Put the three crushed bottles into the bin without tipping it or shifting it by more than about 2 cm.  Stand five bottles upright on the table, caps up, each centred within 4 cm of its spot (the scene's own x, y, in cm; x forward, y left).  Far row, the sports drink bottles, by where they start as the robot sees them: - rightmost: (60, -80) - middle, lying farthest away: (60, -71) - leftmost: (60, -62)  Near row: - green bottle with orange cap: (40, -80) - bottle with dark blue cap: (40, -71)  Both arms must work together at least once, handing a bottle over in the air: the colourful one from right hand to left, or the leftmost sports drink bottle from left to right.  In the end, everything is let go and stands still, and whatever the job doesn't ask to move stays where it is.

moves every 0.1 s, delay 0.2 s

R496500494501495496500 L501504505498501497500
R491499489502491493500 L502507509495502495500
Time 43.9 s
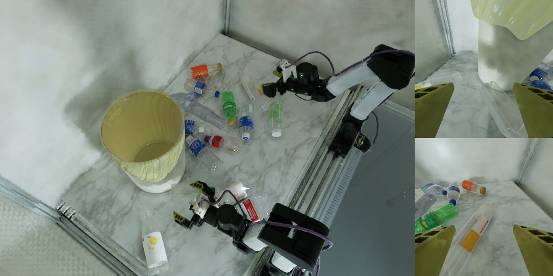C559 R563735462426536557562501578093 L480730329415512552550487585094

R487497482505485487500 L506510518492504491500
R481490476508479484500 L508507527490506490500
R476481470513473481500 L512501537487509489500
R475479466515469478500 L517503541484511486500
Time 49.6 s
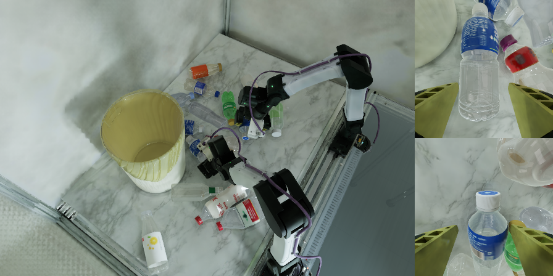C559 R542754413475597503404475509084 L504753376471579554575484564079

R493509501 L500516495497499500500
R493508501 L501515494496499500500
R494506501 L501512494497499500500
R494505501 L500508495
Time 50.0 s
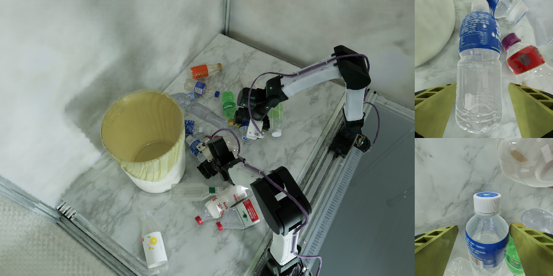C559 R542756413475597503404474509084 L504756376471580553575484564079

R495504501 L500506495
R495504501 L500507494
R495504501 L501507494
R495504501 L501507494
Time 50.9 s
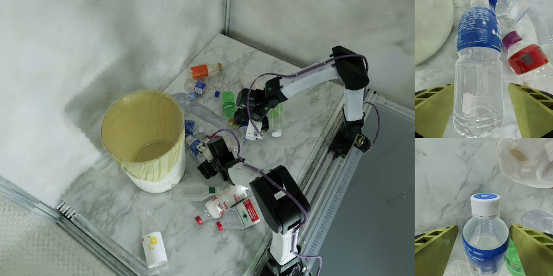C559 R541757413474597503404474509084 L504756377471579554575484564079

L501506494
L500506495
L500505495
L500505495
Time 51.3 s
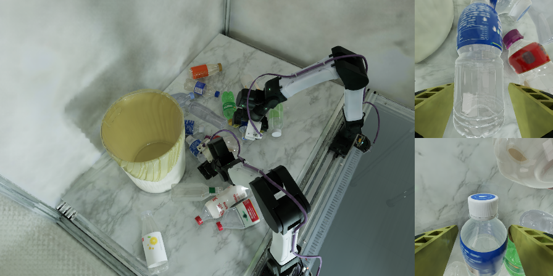C559 R540757413473596503404473509084 L504757376472580553575484564079

L500505495
L500505495
L500505495
L500505496
L499503497
L499502498
L499502498
L499501498
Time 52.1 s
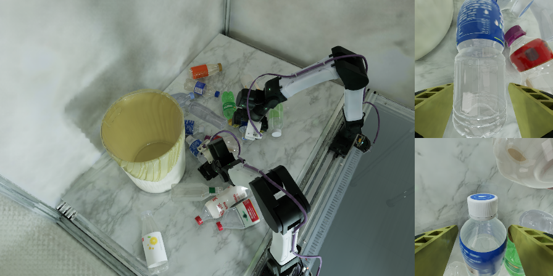C559 R540757413473596503404473509084 L504758376472580552575484564079

L499501498
L498501499
L499501499
L499501498
L498501499
L499501499
L499501499
L498501499
R500500500500500500494 L499501499499500501494
R500500500500500500494 L499501499499500501494
R500500500500500500488 L498501499499500501488
R500500500500500500488 L498501499499500501488
R500500500500500500488 L499501499499500501488
R500500500500500500488 L499501499499499501488
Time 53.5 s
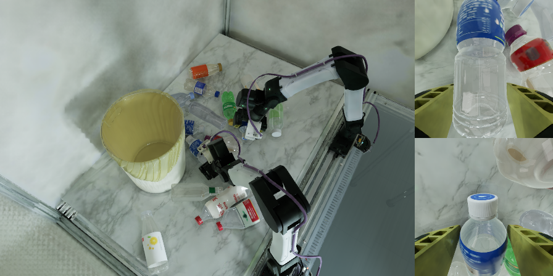C559 R540757413473596503404473509069 L504758376472580552575484564063

R500500500500500500488 L498500499499499501488
R500500500500500500488 L498500499499500501488
R500500500500500500488 L499501499499500501494
R500501500500500500488 L499501499499500501494
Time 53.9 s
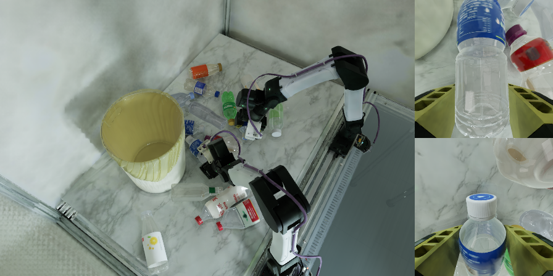C559 R540757413473596503404473509060 L504758376472580552575485564061

R500500500500500500494 L499501499499500501494
R500500500500500500494 L498501499499500501504
R500500500500500500494 L498500499
R500501500500500500504 L499500499
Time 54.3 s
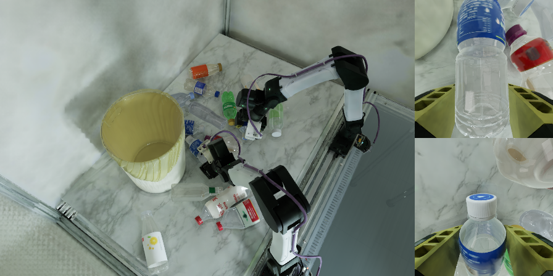C559 R540757413473596503404473509060 L504758376472580552575485564061

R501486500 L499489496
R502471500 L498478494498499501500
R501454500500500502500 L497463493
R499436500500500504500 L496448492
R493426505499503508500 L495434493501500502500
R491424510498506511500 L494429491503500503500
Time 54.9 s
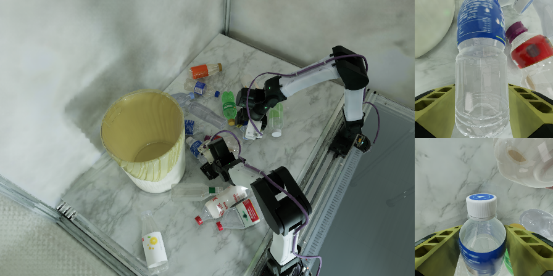C559 R540752413474597503404474509060 L505755374473582550575486565061

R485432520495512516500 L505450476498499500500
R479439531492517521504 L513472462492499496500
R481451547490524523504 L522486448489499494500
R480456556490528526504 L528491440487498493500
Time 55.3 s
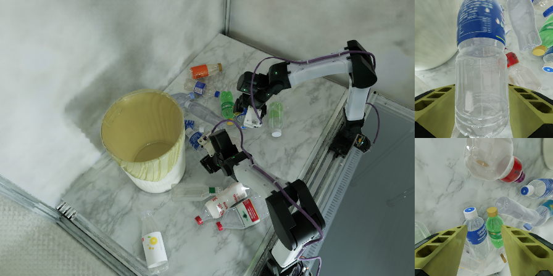C559 R536737418464593503408464517053 L506739372472581551575485564061

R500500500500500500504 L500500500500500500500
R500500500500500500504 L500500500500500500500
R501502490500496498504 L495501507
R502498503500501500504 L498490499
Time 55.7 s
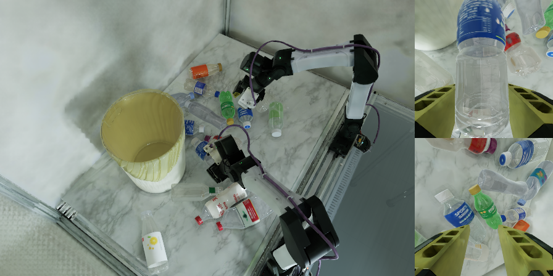C559 R533734427456590505415457530044 L511741364475586545574487565061

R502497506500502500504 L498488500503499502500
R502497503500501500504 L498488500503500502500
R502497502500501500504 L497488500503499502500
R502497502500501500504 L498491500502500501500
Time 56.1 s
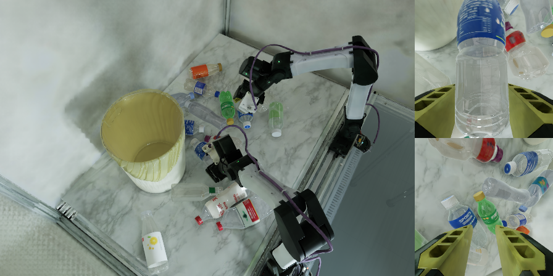C559 R533734427456590505415457530035 L511741364476586545574487566061

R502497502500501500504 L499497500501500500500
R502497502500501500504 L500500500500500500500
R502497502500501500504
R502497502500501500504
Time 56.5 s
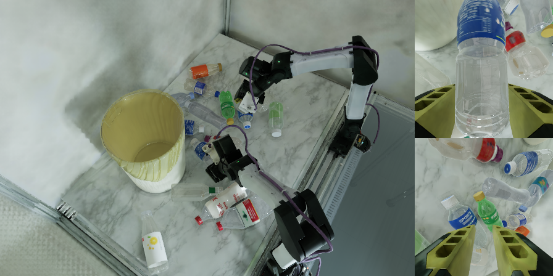C559 R533734427456590505415457530026 L511741364476586545574487566061

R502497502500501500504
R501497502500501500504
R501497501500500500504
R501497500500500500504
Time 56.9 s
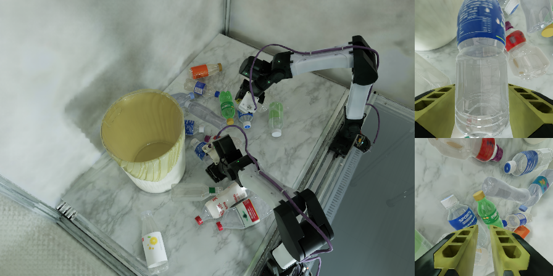C559 R533734427456590505415457531017 L511741364476586545574487566061

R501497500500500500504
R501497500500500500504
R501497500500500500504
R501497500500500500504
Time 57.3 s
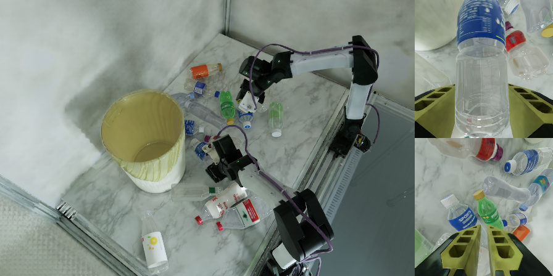C559 R534734427457590505415457531009 L511741364476586545574487566061

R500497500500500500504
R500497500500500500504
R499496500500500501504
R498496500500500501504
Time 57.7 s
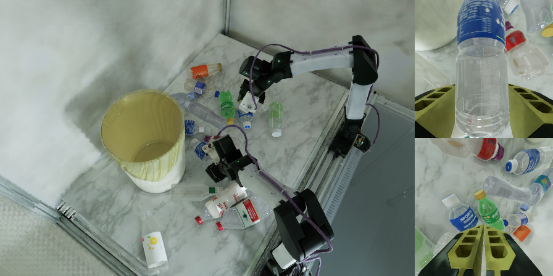C559 R534734427458590505415458531000 L511741364476586545574487566061

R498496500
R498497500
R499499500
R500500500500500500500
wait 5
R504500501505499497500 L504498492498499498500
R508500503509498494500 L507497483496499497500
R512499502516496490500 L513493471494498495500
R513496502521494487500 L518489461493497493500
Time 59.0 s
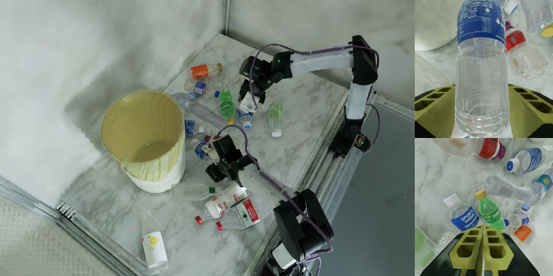C559 R535735428460591507414460531000 L511741364476586544574487566061

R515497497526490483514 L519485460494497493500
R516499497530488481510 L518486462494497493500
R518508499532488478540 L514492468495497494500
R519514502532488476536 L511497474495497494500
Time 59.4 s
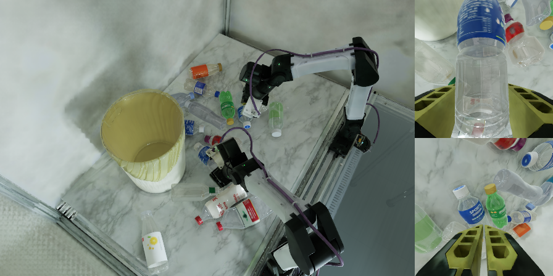C559 R539734426469593522407466516012 L515736356477588542573487567061

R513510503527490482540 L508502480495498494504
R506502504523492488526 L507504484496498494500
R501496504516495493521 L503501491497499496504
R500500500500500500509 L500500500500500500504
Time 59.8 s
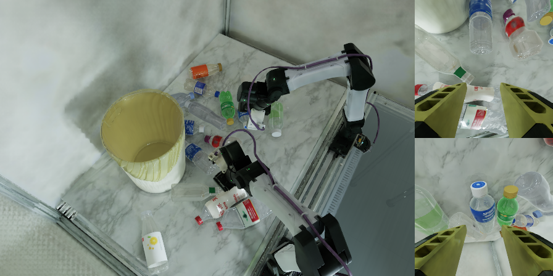C559 R544738424482590541402481498068 L517734352478589540572488568050

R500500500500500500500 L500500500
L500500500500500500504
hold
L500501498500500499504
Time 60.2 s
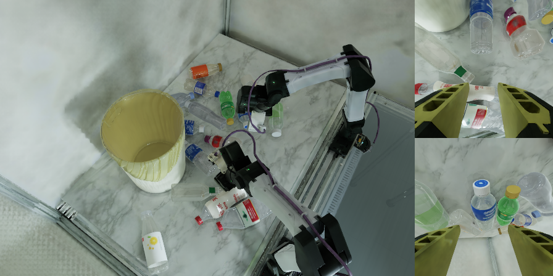C559 R544738423483589543402483497077 L517734352478589540572487568042

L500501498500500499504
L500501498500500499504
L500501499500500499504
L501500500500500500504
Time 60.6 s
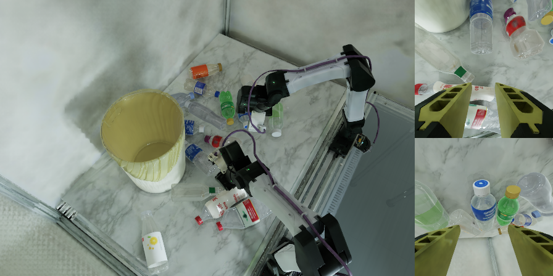C559 R544738423483589543402483497077 L517734352478589540572487568034

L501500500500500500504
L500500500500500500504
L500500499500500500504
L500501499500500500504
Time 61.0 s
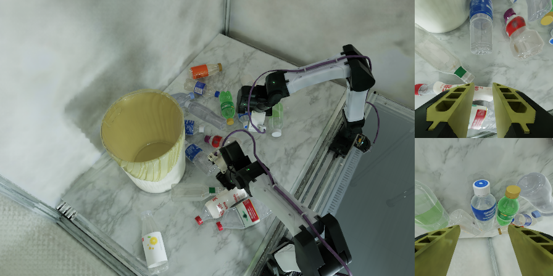C559 R544738423483589543402483497077 L517734352478589540572487568026

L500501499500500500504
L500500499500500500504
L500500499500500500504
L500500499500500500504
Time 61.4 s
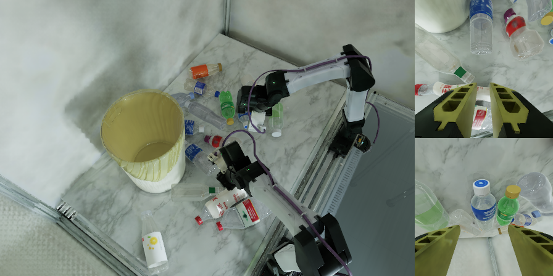C559 R544738423483589543402483497077 L517734352478589540572487568017

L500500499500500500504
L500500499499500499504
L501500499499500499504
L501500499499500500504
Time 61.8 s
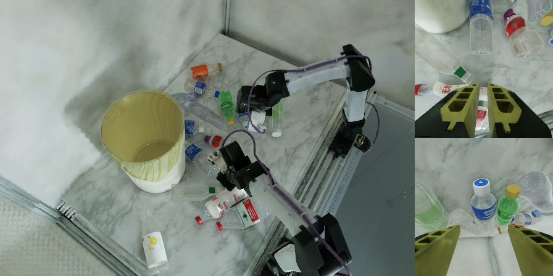C559 R544738424483588544402483497077 L517734352478589540572487568008

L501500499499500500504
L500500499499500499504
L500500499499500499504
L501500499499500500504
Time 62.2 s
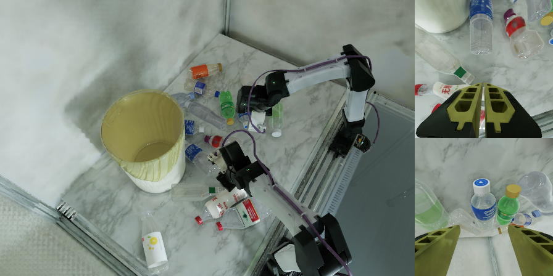C559 R544738424483588544402483497077 L517734352478589540572487568000

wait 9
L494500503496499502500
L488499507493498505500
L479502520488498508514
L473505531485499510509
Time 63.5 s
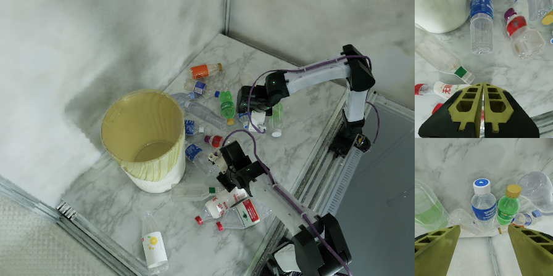C559 R544738424483588544402483497077 L516734352476589538572491568000

L471506538486499512540
L470506539488499513540
L478503526492499510540
L484501516495498506540
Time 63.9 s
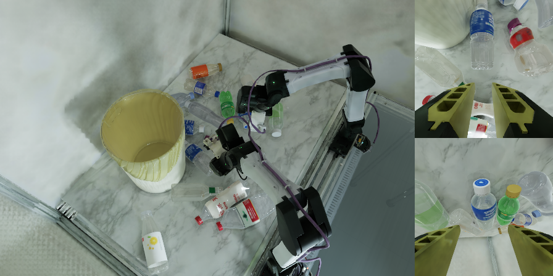C559 R544738424483588544402483497077 L508736365467591527573506568047

L491501504497499503534
L494501501497499502516
L496503500
L497503501
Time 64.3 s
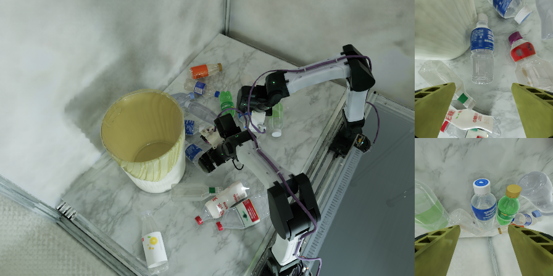C559 R544738424483588544402483497077 L505736369462589525572511569091

L497503501
L497503501
L497503502
L497503502
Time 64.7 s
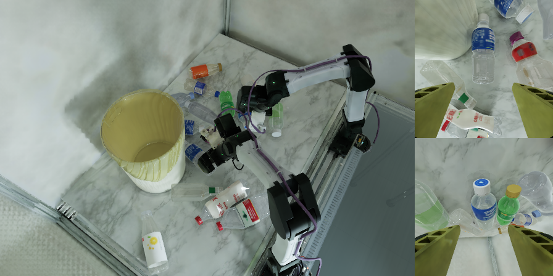C559 R544738424483588544402483497077 L505736369462589524571512569091

L497503502
L498503501
L498503501
L498503501
L498502501
L498502501
L499502501
L499502500
L499502500
L499502500
L499502501
L499502501
L499502501
L499502501
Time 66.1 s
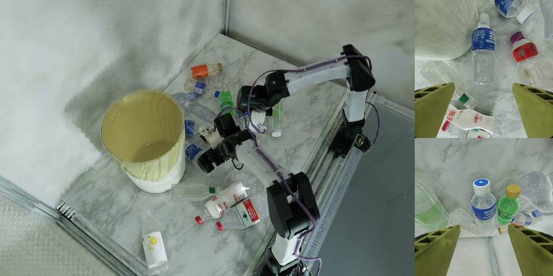C559 R544738424483588544402483497077 L505736369462589523571513569091

L499501500
L499501500
hold
hold
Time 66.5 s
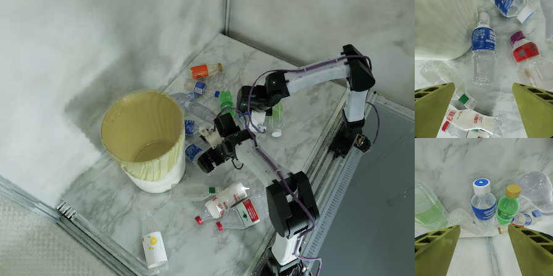C559 R544738424483588544402483497077 L505736369462590523571513569091

R497510504503499499500 L494511502502499501500
R494520507507498499500 L489521503503499501500
R494531510507498497500 L486534502503499501500
R492537510506498497500 L487541499
R492540509504499496500 L487539498501499500500
R493538507503499496500 L487530500
R494533507502499497500 L489523503503500501500
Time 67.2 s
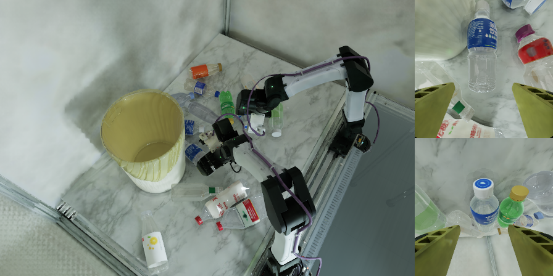C559 R543745425483586548401484494077 L503747369462590521571514569091

R495530507502500497500 L491520503503501501500
R496528507502500497500 L492519502
R497527506502500497500 L492517501
R498526506501500497500 L493516500
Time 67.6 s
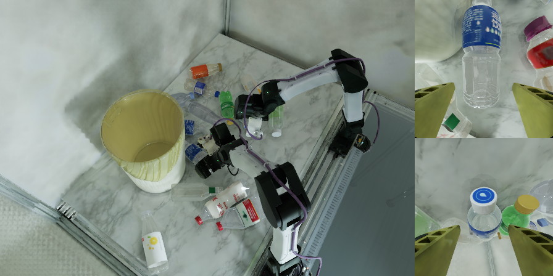C559 R542750426483586548401485493077 L502752370461589523571514569091

R499523506501500497500 L494514499
R499520505501501497500 L496515497
R499518504501500497500 L496516495499500499500
R499517503501500497500 L497516494
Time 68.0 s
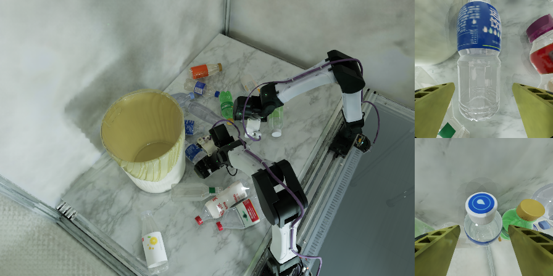C559 R541752427482586548402484493077 L501754372460589523571514569091

R499517503501500497500 L497514494
R500517503501501497500 L496510495
R501518503501501496500 L496508495
R501518503501501496500 L497508495
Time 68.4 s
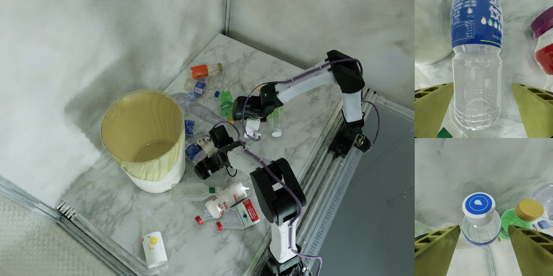C559 R541752427482586548402483492077 L501756371461589522571514569091

R501517503501500496500 L497508495
R501516503501500496500 L497508495
R501516503501500496500 L497508495
R501516503501501497500 L497508495
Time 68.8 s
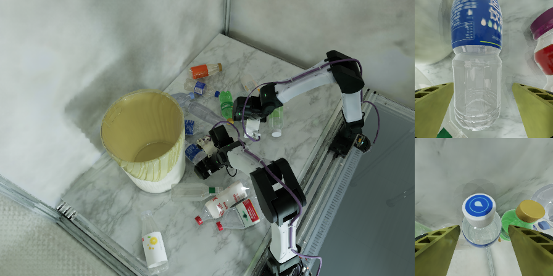C559 R541753427482586548402484492077 L501756371461589522571514569091

R501516503501501497500 L497508495
R501516503501501497500 L497507495
R501516503501500496500 L497505497
R502516503501500496500 L499502500
R502514503501500497500
